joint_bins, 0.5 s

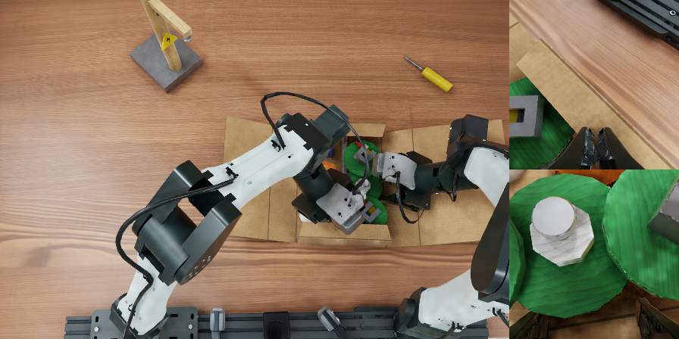R joints -16 100 49 -43 -35 -98, 272 -226 17, 12 59 -80, 98 -18 2, 58. L joints -47 122 89 -57 47 94, 185 -123 77, -53 -48 -70, -66 75 -2, 0. Camera 20 2 890, 32 4 -95, -1 -100 -5

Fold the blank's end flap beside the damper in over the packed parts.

128 128 129 127 128 128 154 127 128 128 128 129 127 0
